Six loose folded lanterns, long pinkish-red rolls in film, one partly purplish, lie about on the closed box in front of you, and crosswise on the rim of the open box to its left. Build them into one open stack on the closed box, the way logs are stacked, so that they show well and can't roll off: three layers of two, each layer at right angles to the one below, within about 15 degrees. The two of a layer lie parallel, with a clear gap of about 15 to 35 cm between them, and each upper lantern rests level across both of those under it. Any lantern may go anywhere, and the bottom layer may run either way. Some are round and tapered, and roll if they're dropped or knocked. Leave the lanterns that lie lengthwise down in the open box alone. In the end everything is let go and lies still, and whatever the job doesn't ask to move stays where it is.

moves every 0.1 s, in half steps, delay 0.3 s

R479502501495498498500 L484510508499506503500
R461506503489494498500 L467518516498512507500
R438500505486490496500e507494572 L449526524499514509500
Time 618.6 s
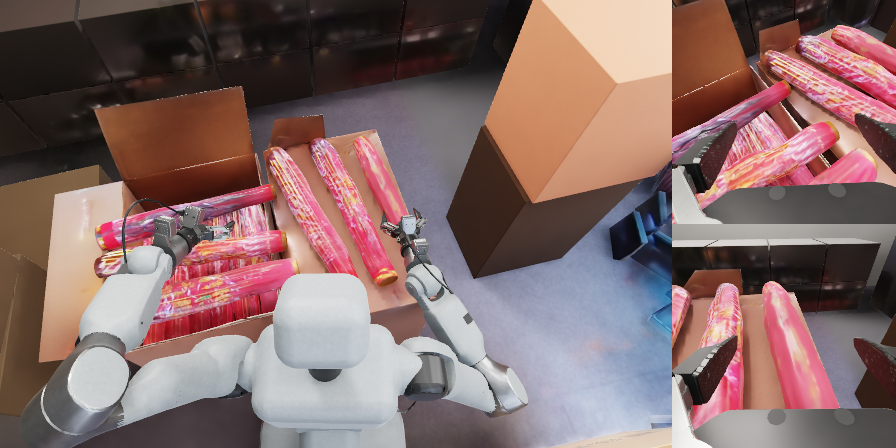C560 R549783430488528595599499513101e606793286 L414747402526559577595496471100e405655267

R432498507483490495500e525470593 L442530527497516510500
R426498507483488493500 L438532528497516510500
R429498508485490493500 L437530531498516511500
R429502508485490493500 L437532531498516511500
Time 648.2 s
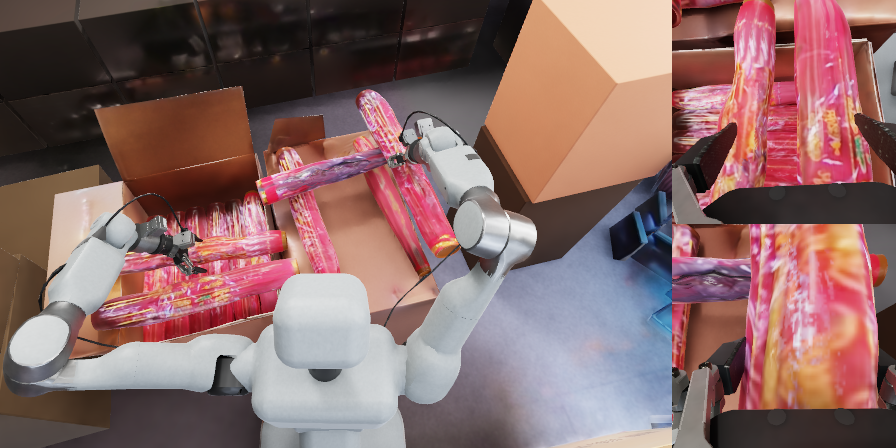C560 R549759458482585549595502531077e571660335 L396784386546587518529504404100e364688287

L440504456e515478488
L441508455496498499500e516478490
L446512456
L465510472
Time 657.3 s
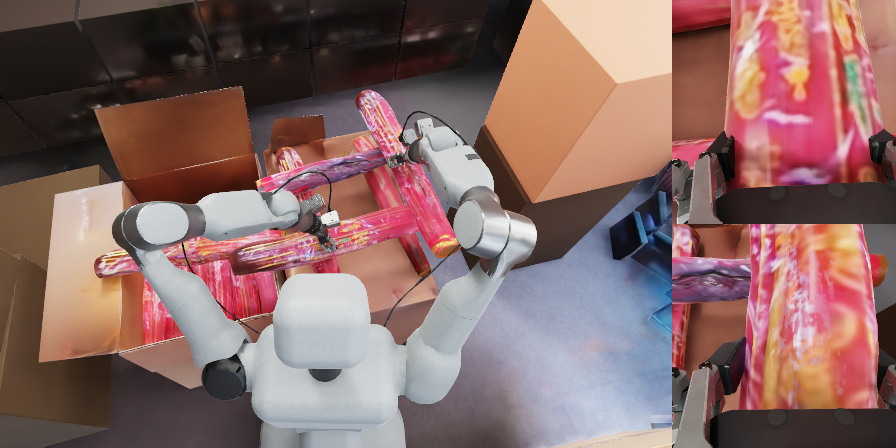C560 R549759458482585549595502531077e571660335 L500789404547587514530499405077e405669347

L564504524
L540504516
L527514511
L525524510
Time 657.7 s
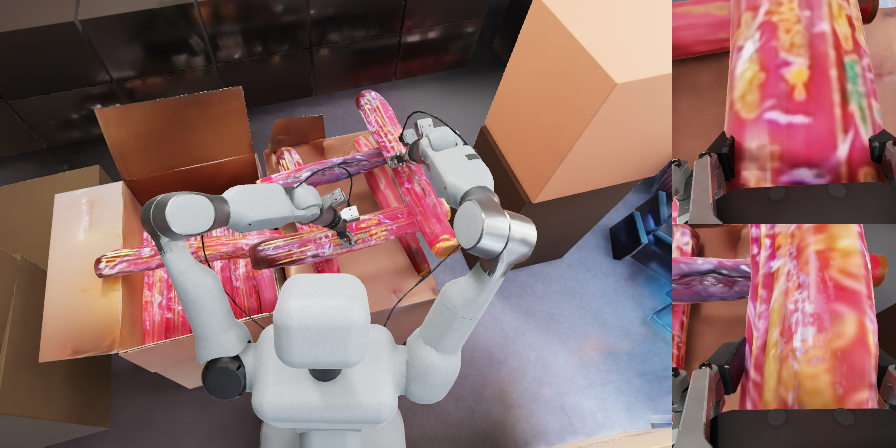C560 R549759458482585549595502531077e571660335 L516790409547587514530500405077e417671354

L525528506e506532528
L520522508e497532527
L512510504
L505510502
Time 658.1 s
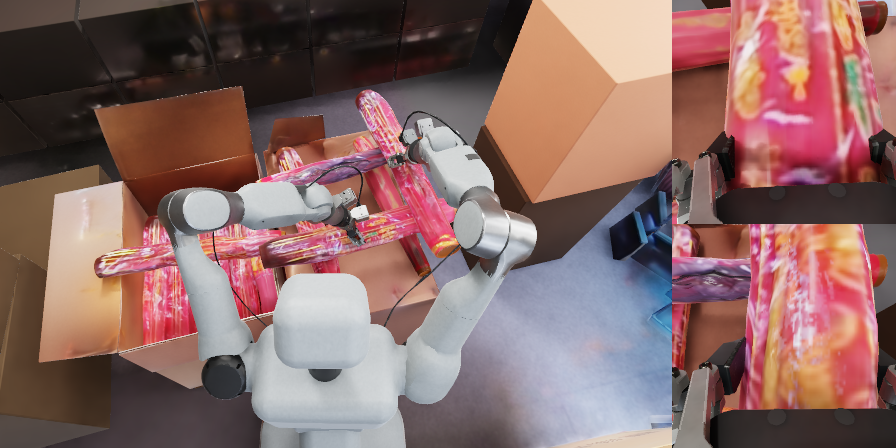C560 R549759458482585549595502531077e571660335 L522793411546587514530500405077e423674358

L503514503
L501518502e488522513
L499516503e486522514
L501514502
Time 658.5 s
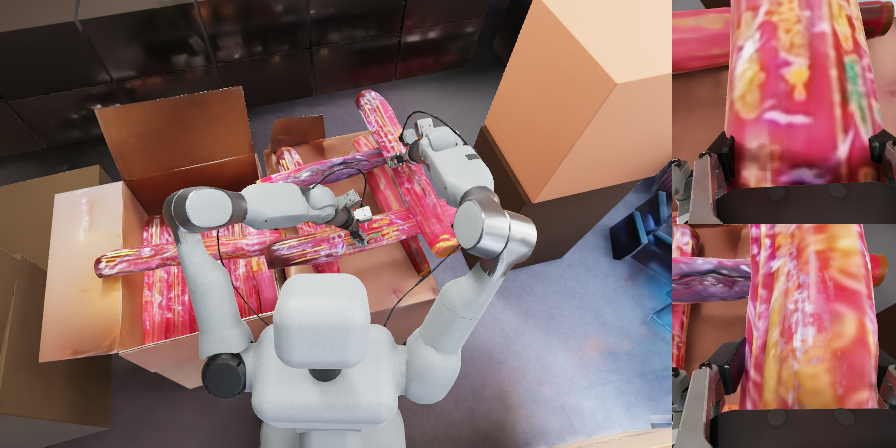C560 R549759458482585549595502531077e571660335 L524795411547587514530500405077e423677361

L503512501
L501510504
L501506502501498497524
L499502503501498497524e491508503
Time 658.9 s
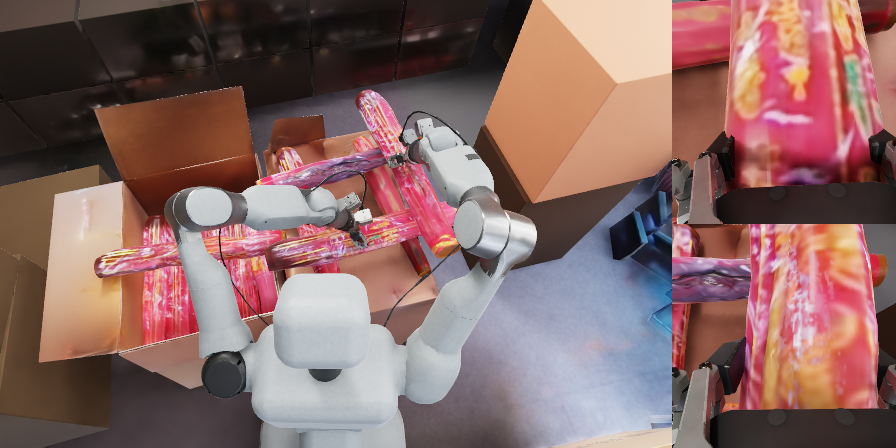C560 R549759458482585549595502531077e571660335 L524798411547587514530499405077e422681364

L497502497500500500521
L496506495499500503507
L497506497
L497504499
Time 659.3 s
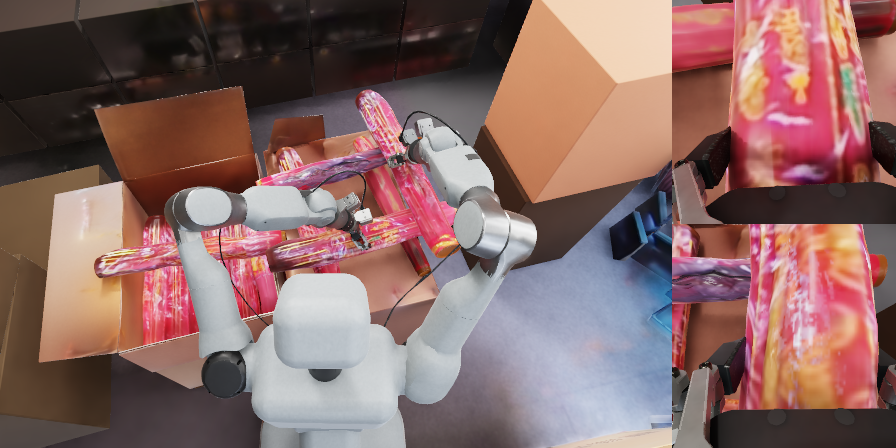C560 R549759458482585549595502531077e571660335 L525799412548586515531500405094e421682364

L497504499
hold
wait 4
L500478500
L500456500
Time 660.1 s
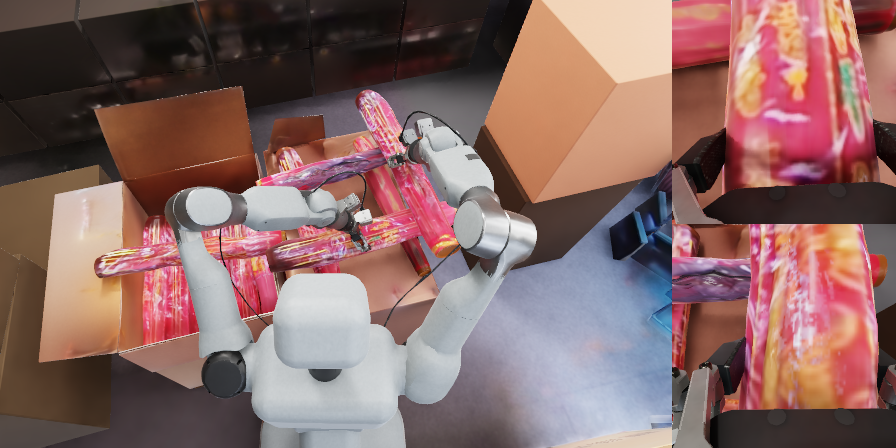C560 R549759458482585549595502531077e571660335 L524800412547587515531500405100e421681364

L505430502
L503424503
L504420505
L489424506
L476426504501502502500e501446451
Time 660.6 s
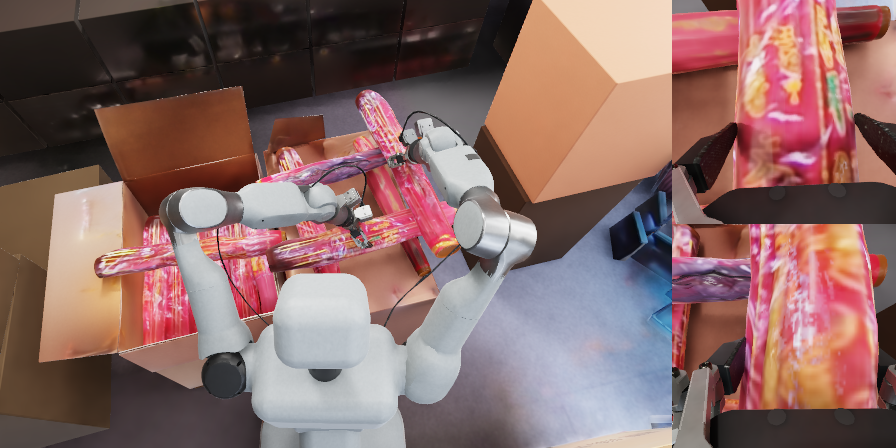C560 R549759458482585549595502531077e571660335 L524791411546587514531499405100e420677361

L482454504e516454460
L465476508503500508500
L439490501500500511500
L429490502500500511500
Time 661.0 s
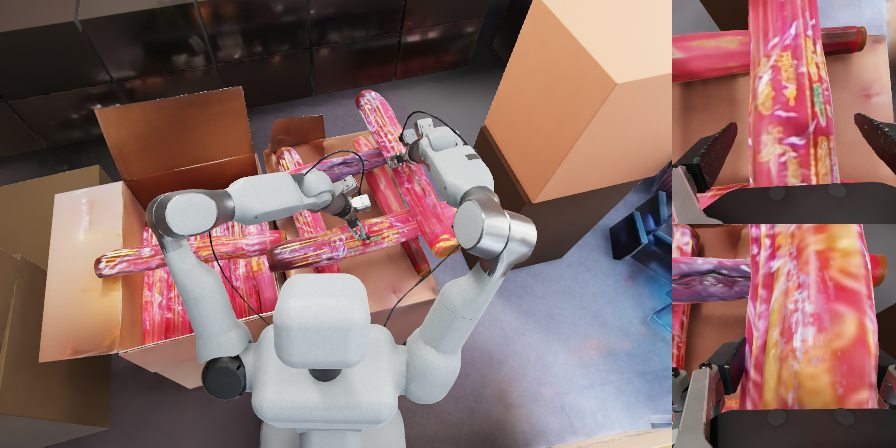C560 R549759458482585549595502531077e571660335 L521778411546588513530499405100e418670354

L428496500500502511500e503468461
L427500498498502511500e513464459
L422502502500500513500
L427502503500500511500
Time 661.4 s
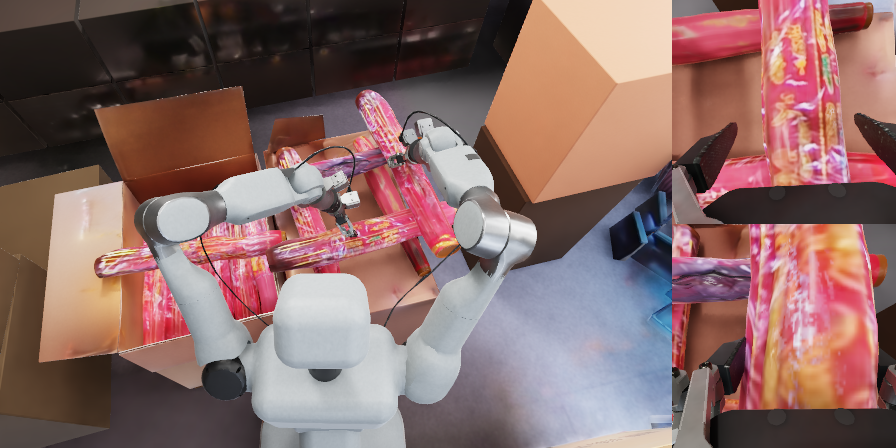C560 R549759458482585549595502531077e571660335 L510776411540591513529501404100e416666348

L429502498498500511500e504478471
L427500498498500511500e512474468
L424500502500502513500
L426500501500500513500
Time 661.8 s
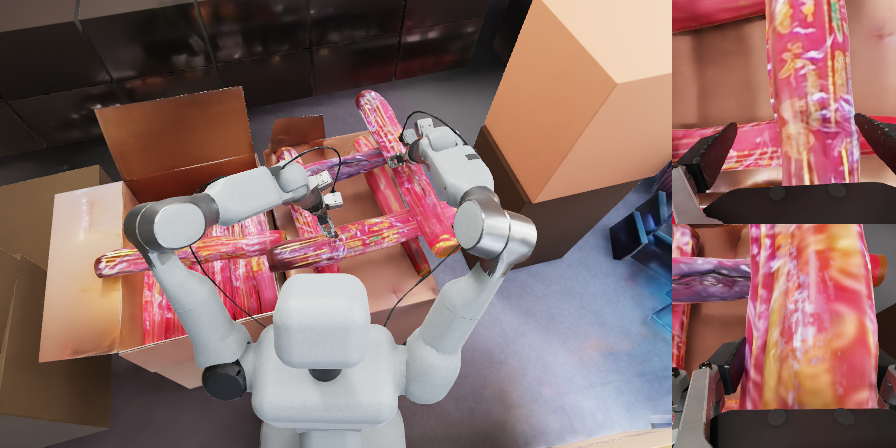C560 R549759458482585549595502531077e571660335 L494777411533594511528502404100e416661342

L429500498500500511500
L427500498498502511500
L427502498498502511500e510486480
L429500502500500511500e513484478
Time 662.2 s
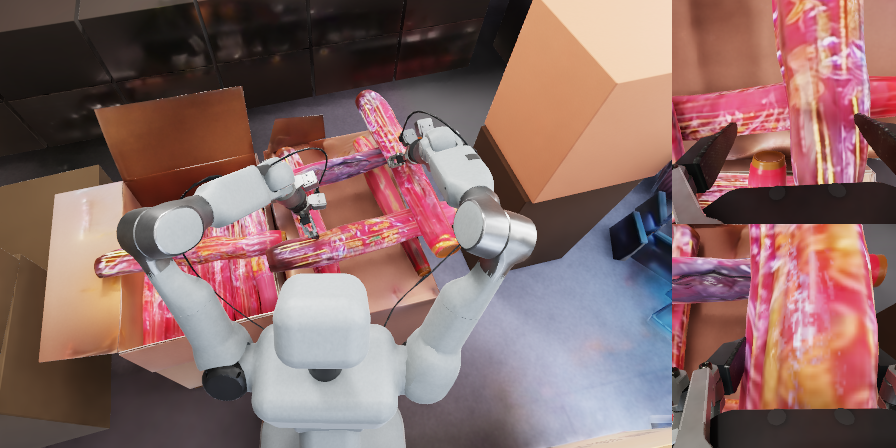C560 R549759458482585549595502531077e571660335 L479777410524597510526504404100e417658337

L424498502500500513500
L427500498498500511500
L430500500497500510500
L429500502500500511500
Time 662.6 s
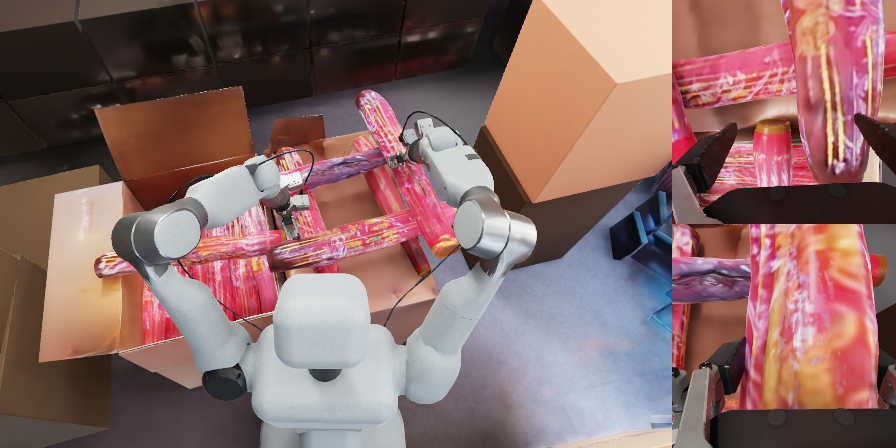C560 R549759458482585549595502531077e571660335 L464778410516598508525504403100e416656333

L429498502500500511500
L429498498500502511500
L428500500500502511500
L428500500500500511500
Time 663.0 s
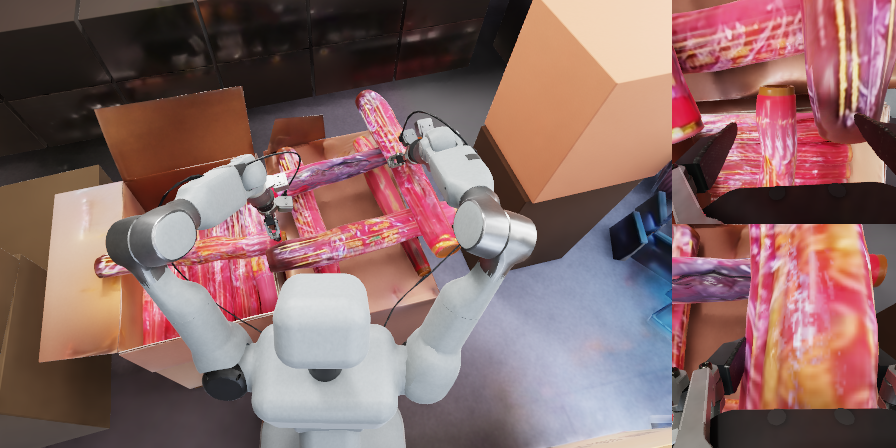C560 R549759458482585549595502531077e571660335 L449779409507600507523505403100e415655331

L428500500500500511500
L428498500497500510500
L428498500497500510500
L427500503500500511500
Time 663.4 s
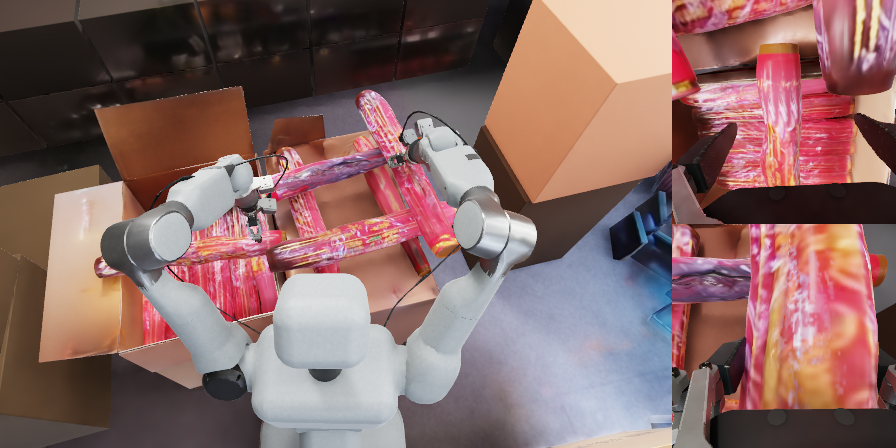C560 R549759458482585549595502531077e571660335 L436780409500600506522506403100e414655330

L427502498500502511500
L427500498500502511500
L428498500498500511500
L428498500498500511500
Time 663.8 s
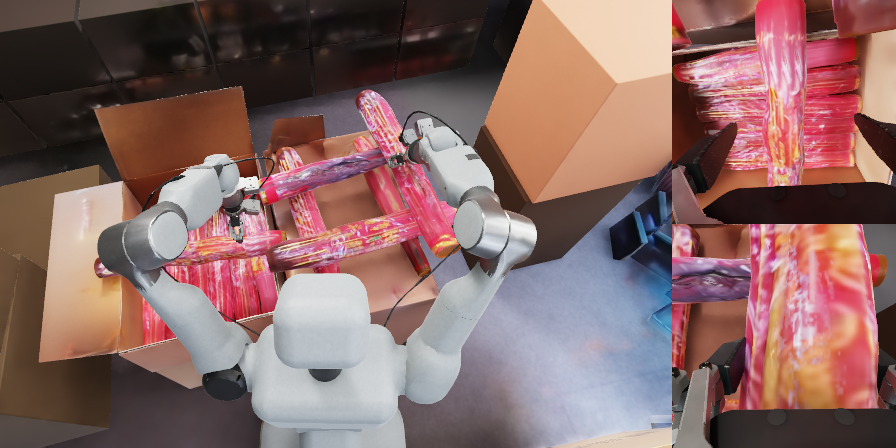C560 R549759458482585549595502531077e571660335 L419780408491599504520506402100e413655329

L428502500500500511500e485506501
R493516498 L429506498500500511500e484508502
R486534496 L431510497497500510500
R480554490 L432520501499502509500
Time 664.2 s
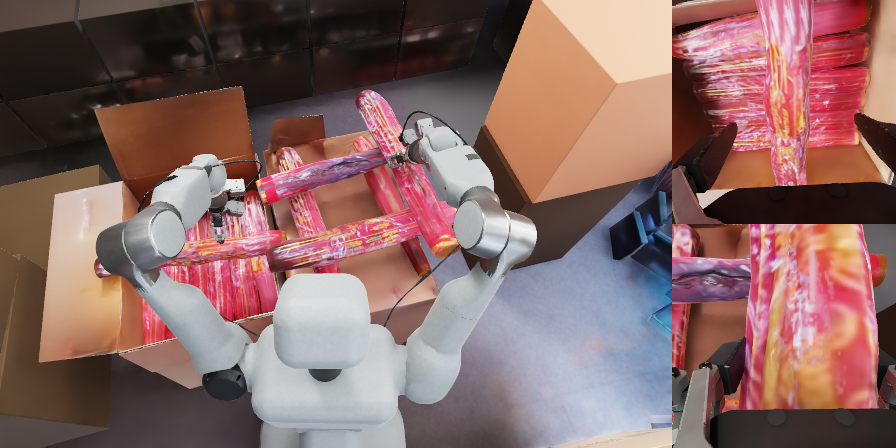C560 R549759458482585549595502531077e571660336 L404780408482598503518507402100e412655329

R480560490496500499490 L436528499499500509500
R485542493 L463520496
R490534497e521518512 L475522501
R494532500e529520511 L476526504501502502500
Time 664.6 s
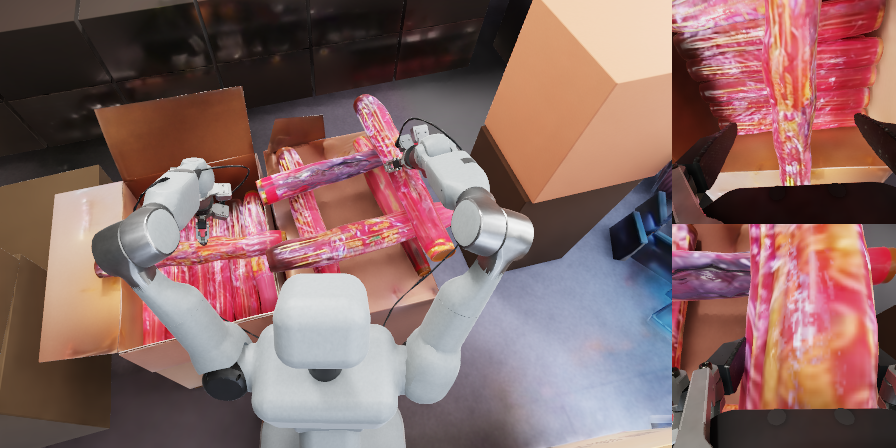C560 R548764458483585550595501531077e570661337 L391783408476597503516507402100e409657330

R492536494 L476530498
R492530496 L482524498499500503500
R497518499 L489514498
R499514498 L494510500
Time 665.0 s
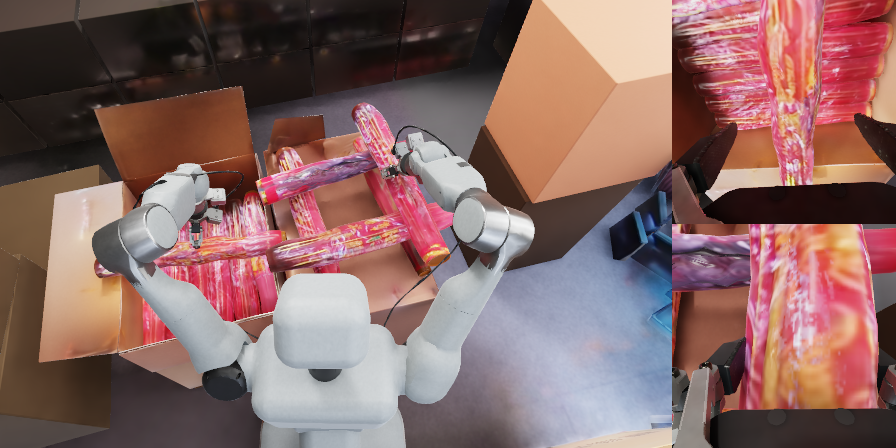C560 R546772457483586549595501530077e573664340 L384788408473596503516507402100e407659333

R500512500 L492512503
R499516498e515510505 L492514501
R499516498e517512505 L494512500
R497514499 L494512502
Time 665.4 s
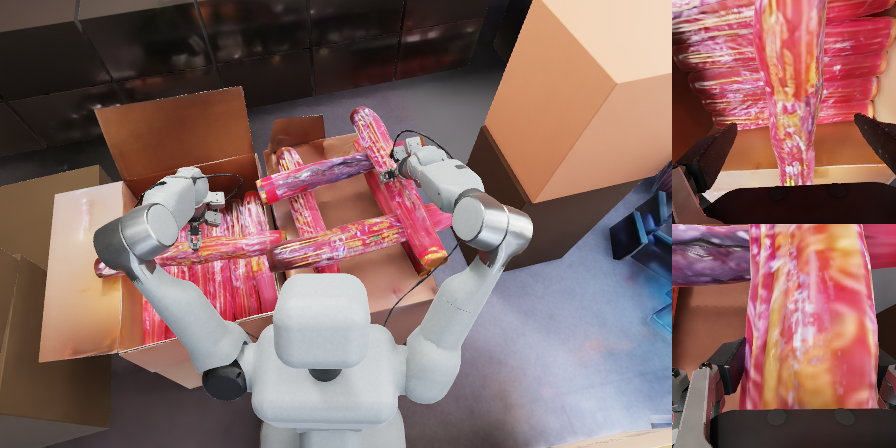C560 R545777457483586549595501531077e573665342 L382792408472596502516507402100e406661335

R497514499 L492512503
R500510500 L494508502
R499508498500500500525 L496502501
R501506497498500501525
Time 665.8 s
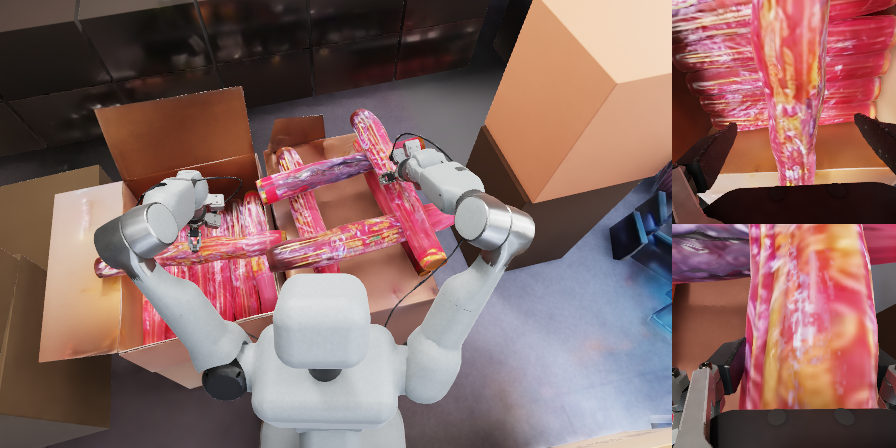C560 R545779457483586549595501531077e575667343 L381795408472596502516507402100e405662336

R501506496498500501521
R501506497500500500507
R501506497
R501506496
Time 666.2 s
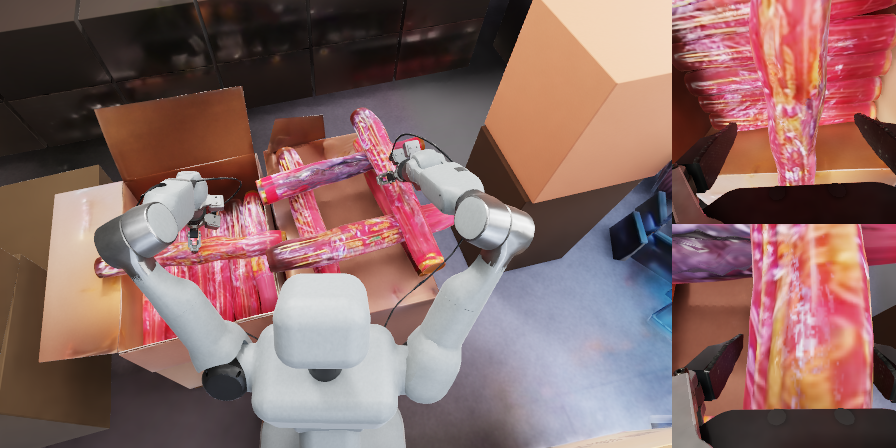C560 R545780457483586549595502531096e575667343 L380795408472596502516507402100e405663337

R499504498
hold
hold
hold
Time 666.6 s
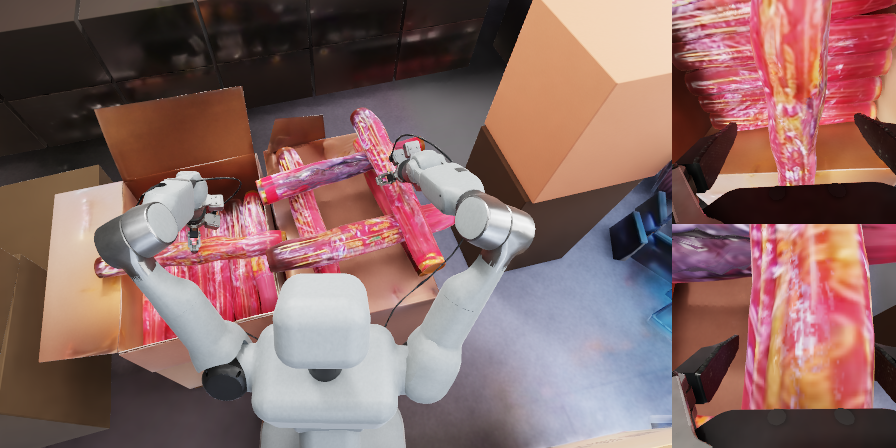C560 R545780457483585549595502531099e575667343 L380795408472596502516507402100e405663337

hold
R500480500 L494516500
R500462500 L489534500
R499436504 L487546494
R499424504 L485548495
R498428507 L486542496
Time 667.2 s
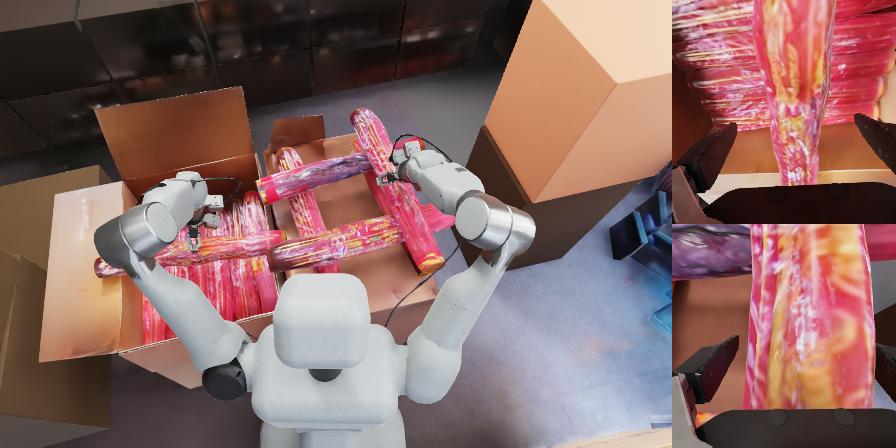C560 R545779456483586548595502531099e575666342 L379797409472596503516508402100e404663338

R505428507 L486544496
R510426505504500501500 L487548498
R512436509507500502500 L490542497
R525446506510502503500 L490544497
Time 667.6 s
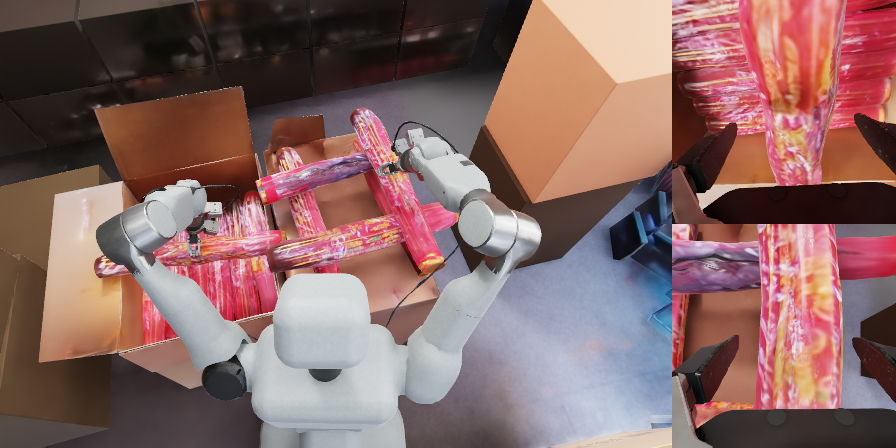C560 R545768456483586548595502531099e575663338 L377805408472596503516507402100e402667341

R537448504512502504500 L488552502
R548448504515500505500 L489550498
R552456503517500505500e518490462 L491540499
R556462503517502505500e518490462 L496520501500498500460e505510515
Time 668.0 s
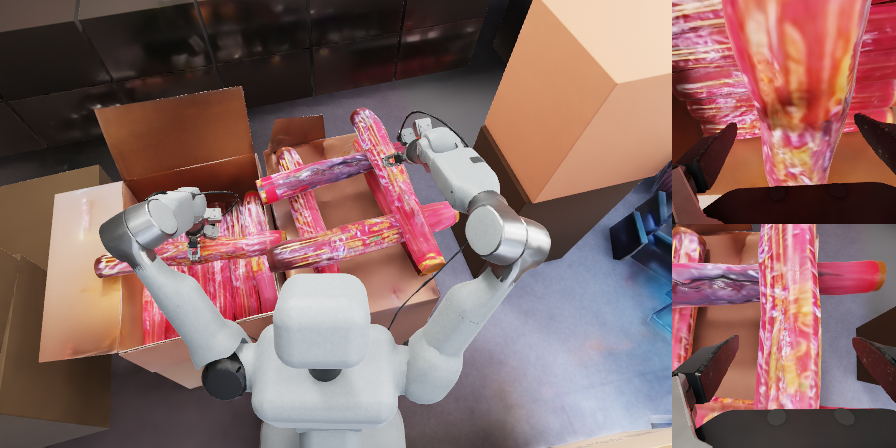C560 R548755457482583553595502531099e577660332 L373815408472596503516508402100e400672346

R559464500517502505500 L502508499500498500460e510502509
R551468501515500505500 L500500500500500500460
R540474500512500504500 L500500500500500500460
R519484500505500502500 L501502497500500500460
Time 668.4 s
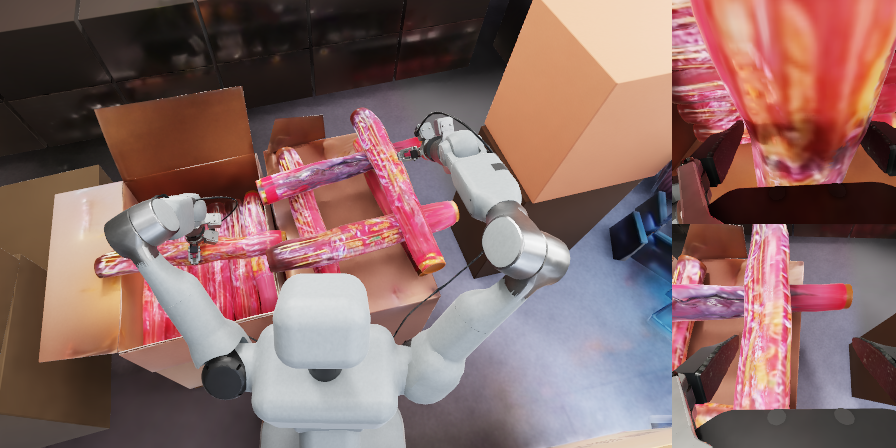C560 R557746458479577561595501531099e582659325 L372821408472596502517507402090e398677349

R508494497 L501502497500500500460
R503496501 L501502497500500500460
R503496501
L501480502
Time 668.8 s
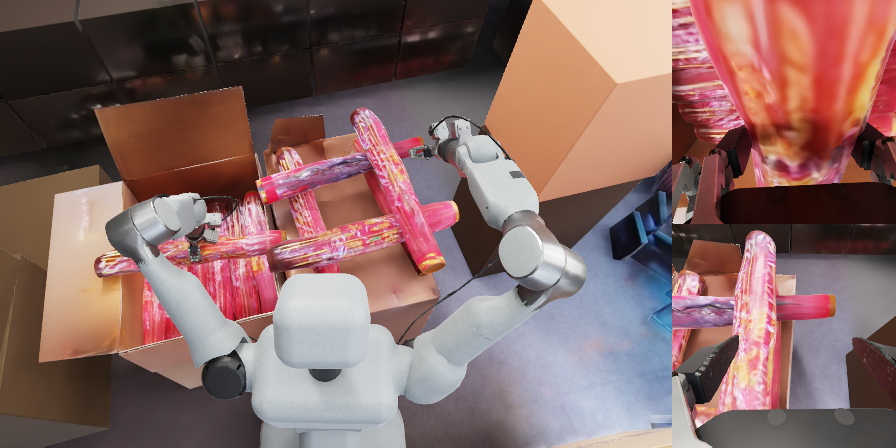C560 R565742458477571567595502531099e588660320 L372821408472596502517507402069e399676349

L499460504
L496436512
L495424517
L493422517
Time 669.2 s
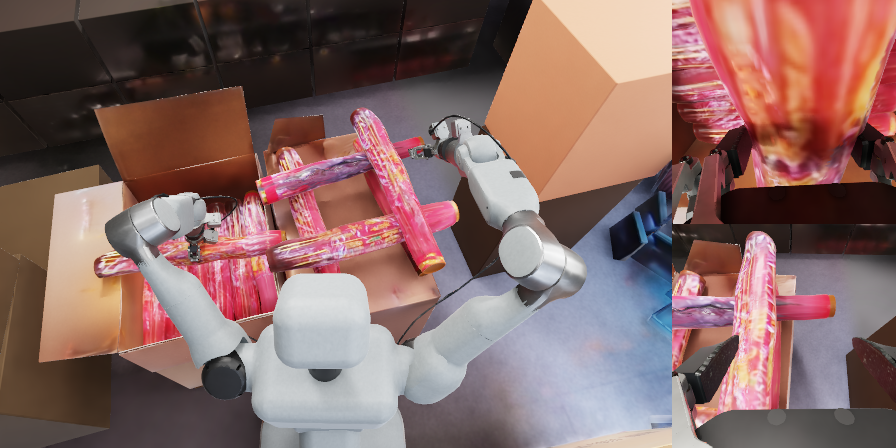C560 R565741459477571567595502531099e588660320 L372819408472596502517507402068e399675348

L495422517
L495422517
Re489494500 L494420519
Re489494500 L495446515
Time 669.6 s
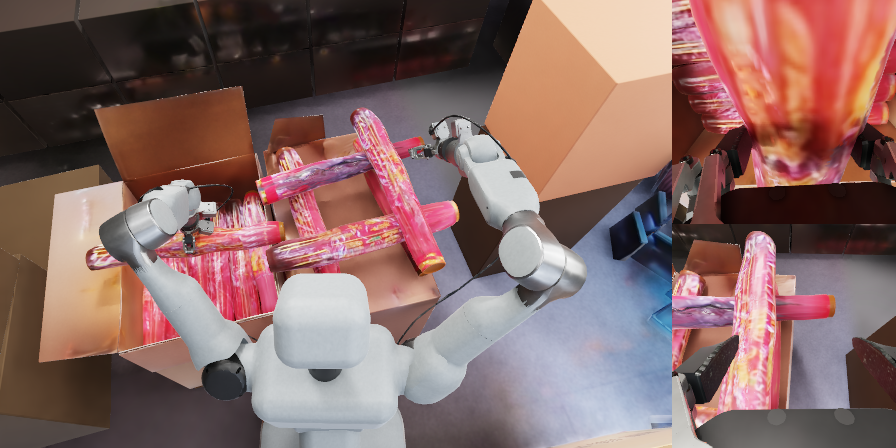C560 R565741459477571567595502531099e588660320 L372806409473596501517506402068e402669343

L494446513e521480488
L496436508e524478485
L493418517
L495446515
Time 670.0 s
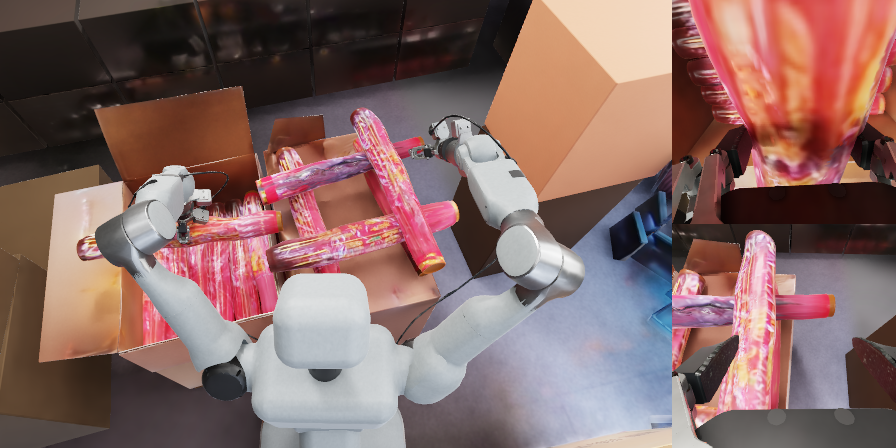C560 R565741458477571566595501531099e587660320 L371794412472596502517507402068e403665339

L496452514
L498452507
L496444514
L498454511
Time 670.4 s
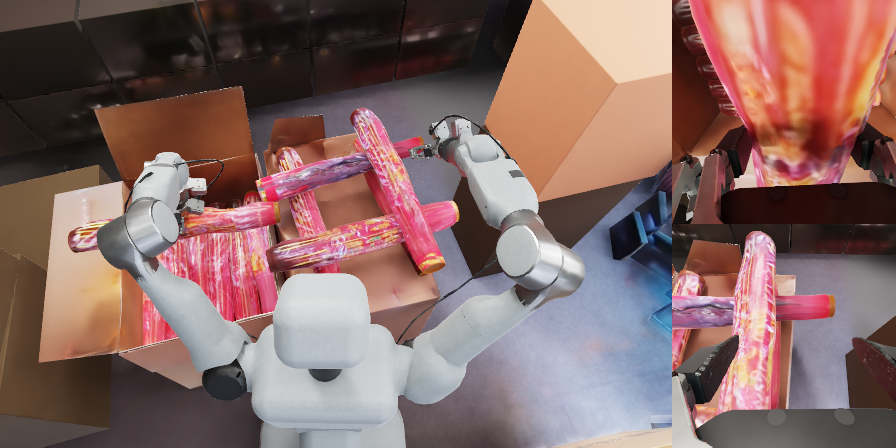C560 R565741459477571567595501531099e587660320 L370783413472596502517507402068e407661336

L499464509
L498476507
L498478505
L499478504
